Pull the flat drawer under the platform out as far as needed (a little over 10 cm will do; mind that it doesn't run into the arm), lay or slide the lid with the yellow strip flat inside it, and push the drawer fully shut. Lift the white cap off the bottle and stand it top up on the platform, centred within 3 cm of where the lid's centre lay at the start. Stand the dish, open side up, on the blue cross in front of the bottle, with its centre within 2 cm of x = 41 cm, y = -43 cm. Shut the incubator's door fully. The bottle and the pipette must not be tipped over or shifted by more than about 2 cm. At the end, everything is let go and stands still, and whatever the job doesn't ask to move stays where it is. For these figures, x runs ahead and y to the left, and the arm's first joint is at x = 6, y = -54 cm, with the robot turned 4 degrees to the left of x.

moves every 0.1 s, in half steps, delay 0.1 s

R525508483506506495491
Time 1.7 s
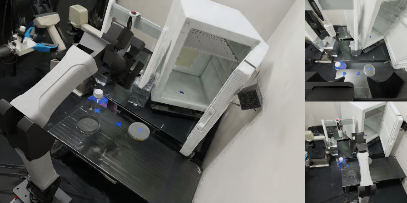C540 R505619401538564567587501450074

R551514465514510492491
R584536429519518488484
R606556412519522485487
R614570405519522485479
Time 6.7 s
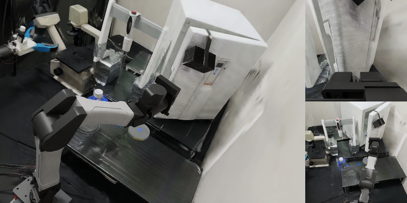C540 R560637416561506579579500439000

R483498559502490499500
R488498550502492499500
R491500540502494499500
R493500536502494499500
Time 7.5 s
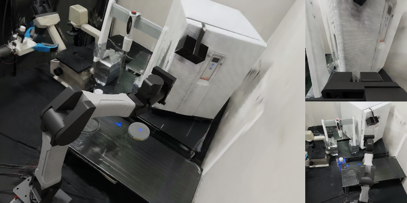C540 R556637429556506583583500444000

R496500518
R496500518
R496500518
R496500518
R496500518
R496500518
R496500518
R496500518
R496500518
R496500518
R496500518
R481504492496500501500
R467508465489504506500
R441512419480512513500
R424500374476518514500
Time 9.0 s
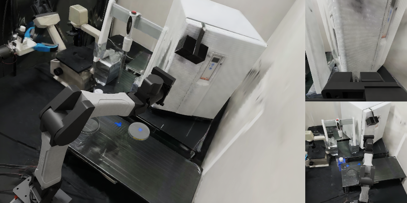C540 R553641427556514582583502444000

R418490351475524517500
R421492348475528520500
R429516348475536533500
R436538347473542547500
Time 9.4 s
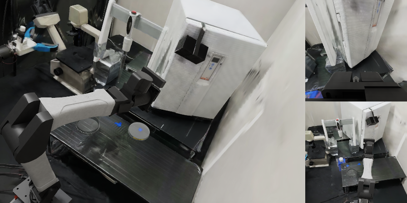C540 R537640405559536572576504435000

R444548358478550556500
R452532377484554554500
R460512397493558549500
R460506404496560547500
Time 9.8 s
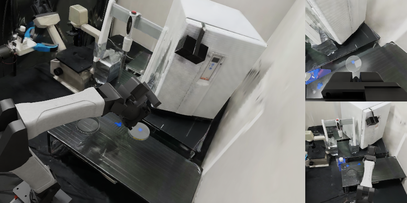C540 R525652381554571546555511418000

R463512407497564548500
R461520411496564549500
R466532418496566549500
R468542424496566549500
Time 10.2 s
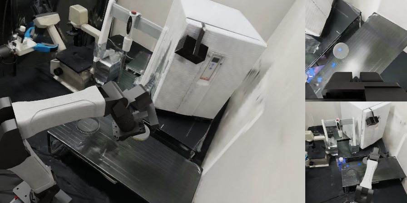C540 R516655364540588523522516404000

R469550428496568549500
R466554430496570549500
R465560436496566547500
R460566440496562547500
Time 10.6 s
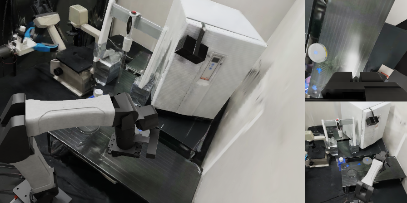C540 R511661351521598506482510402000

R465556456497548538500
R470544468498538530500
R476528486500522520500
R479520493503512513500
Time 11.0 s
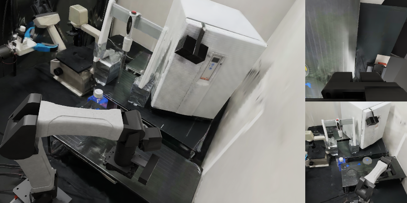C540 R509668343506600499457502410000

R483516498503506510500
R483516498502504509500
R483516498502504509500
R483516498502504509500
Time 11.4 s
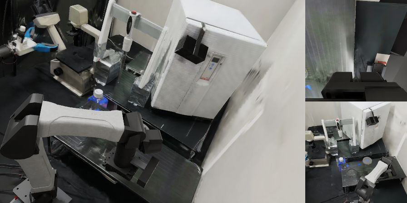C540 R508668343504600499455501411000

R487512500502504506500
R493506501
R496502501
hold
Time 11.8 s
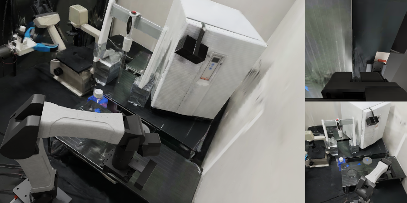C540 R506670343501600500453500412000

hold
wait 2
R500524500
R499548498
R504542505
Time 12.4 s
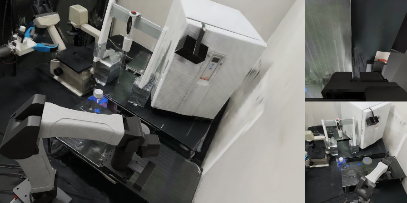C540 R506673343500600500453500412000

R509522511
R515506519
R516504523
R514506522
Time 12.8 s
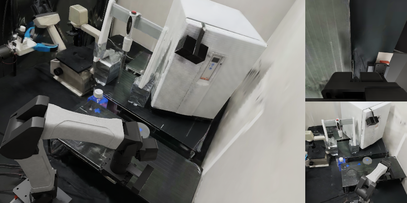C540 R506676343500600500452500412000

R518506519
R517508515
R514510512
R508514504
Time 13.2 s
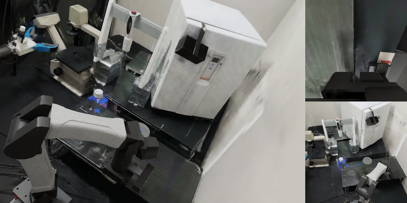C540 R507678345499600500451499413000

R503520498
R502516499
R501512502
R501512502
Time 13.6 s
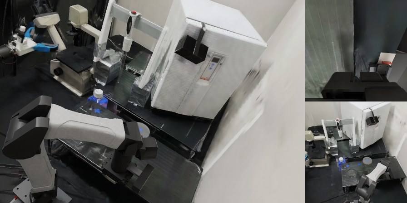C540 R507678345501600500451500413000

R501512502
R501512502
R501512502
R501512502
R501512502
R501512502
R501512502
R501512502
R503512500
R501512502
R493512485
R484512470
R469512441
R454512416495492504500
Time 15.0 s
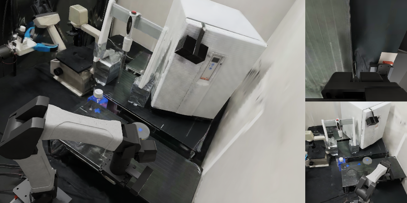C540 R506678343502600503449504414000

R448512401492488503500
R444512394490484503500
R452512403487482503500
R456512415487480503500
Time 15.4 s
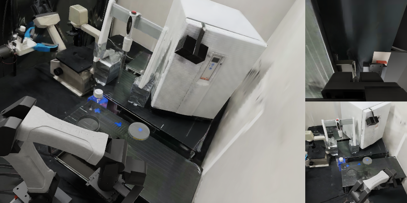C540 R499678331503600507446507416000

R464510432487480506500
R469510441487482506500
R480510462488484507500
R491510479487486506500
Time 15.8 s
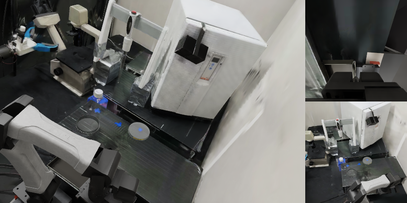C540 R495678323503600507448508415000

R493510485488488507500
R492510483488490507500
R492510483488492507500
R492510483489492506500
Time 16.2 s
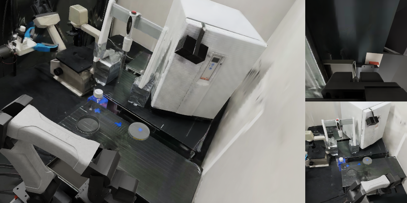C540 R495679323503600506450507414000

R492510483489492506500
R492510483489492506500
R492510483489492506500
R492510483489492506500
R492510483489492506500
R493510485489492506500
R493510485489492506500
R492510483489492506500
R492510483489492506500
R497488492489492506500
R500466500489490506500
R514440517490476497514
R541418529494466482505
R560432557498452471506
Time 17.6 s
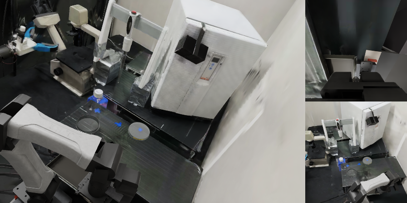C540 R494674325500600505457504410004

R565456579501444466500
R566478601506436462512
R575484612509432460507
R575482622511430459512
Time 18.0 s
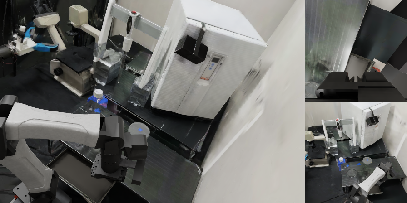C540 R504668341518598510495511401014

R574482623511426459507
R572482624511424456512
R570482625510422454507
R569482626510420454512
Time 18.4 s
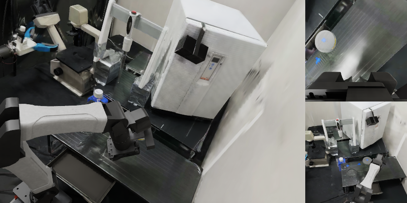C540 R514668359532591525530515406027

R569484626509420453507
R563482616508426455509
R553482606506432459505
R541482582505446468506
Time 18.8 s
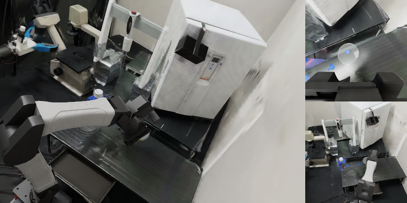C540 R525669379540581544565509425039

R532480566505456473500
R522478544502470480500
R516476533503480485500
R514476524503488488500
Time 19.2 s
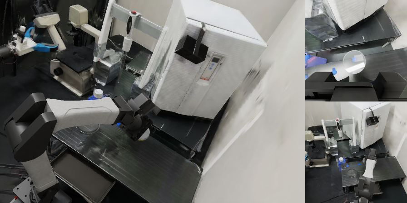C540 R528669386538576552578504438043

R513476523503490490500
R513476523503492490500
R513476523503492490500
R511482517502494493500
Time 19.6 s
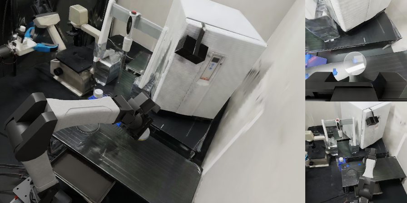C540 R529668387538575554580503440043

R507492509
R504498505
hold
hold
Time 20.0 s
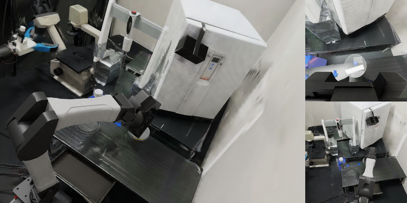C540 R530667389538574555581501442043

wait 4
R527500540
R556500581
R568506596
R564512585
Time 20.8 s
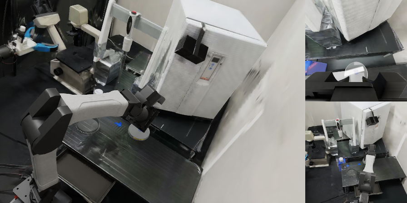C540 R535666399537573557583501445043

R552512563498506501500
R544512549500508500500
R531518529498508501500
R521522517498508501500
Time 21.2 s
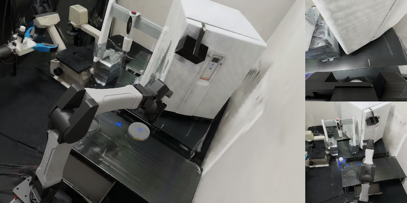C540 R544668411536573558584501445043

R510522500497508502500
R500518490498506501500
R490516477498506501500
R480522465497506502500
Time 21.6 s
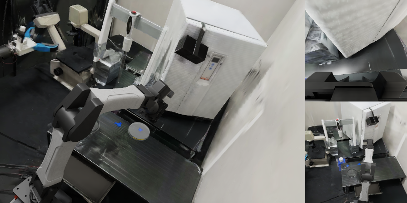C540 R546669414538572559584501445043

R464526444494506505500
R459512435497506502500
R452500426492506503500
R448500414488506507500
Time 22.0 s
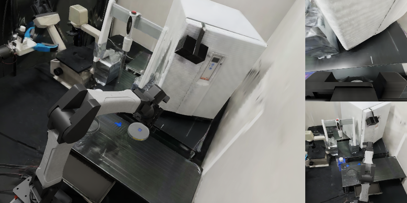C540 R541674409536574556584502445043

R445506401485506510500
R442514393483506511500
R438514391480504510500
R436514393480504510500
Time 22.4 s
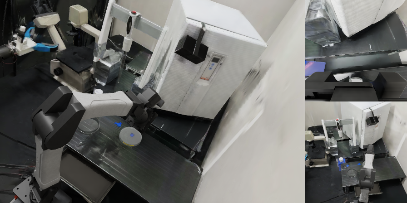C540 R532673397532579551583502444043

R438512396482504509500
R440510395482504509500
R437512394480504510500
R437514397480502510500
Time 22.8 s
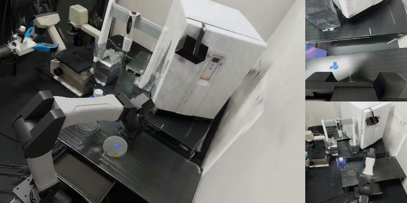C540 R523673383528585544582503443043

R437514397480502510500
R437516397482502509500
R441516406483502508500
R445516414485502507500
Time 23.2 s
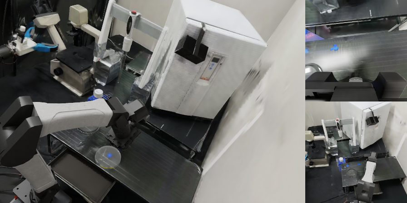C540 R513673369523590537582503443043

R449516423488502504500
R452518426488502504500
R453520430491500505500
R455520433492500503500
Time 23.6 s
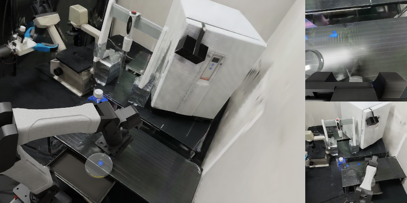C540 R507673358522592533582501443043

R453520437494500505500
R454520442495500504500
R451520447495498504500
R447518452492496503500
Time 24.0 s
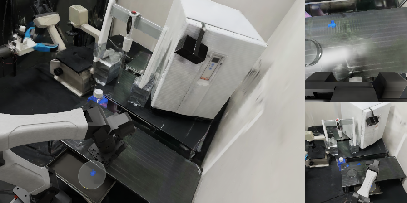C540 R503673351523592532582500442043

R440522463488492501500
R438526473485490497500
R439542484480488498500
R446554489478492497500
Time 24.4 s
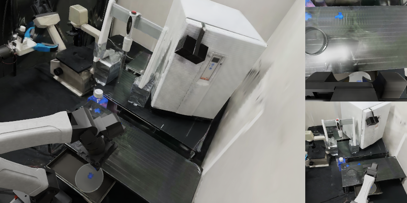C540 R495674349523592532586496449043

R462560487480502500500
R472562484484508502500
R472558484490510510500
R472556484491508515500
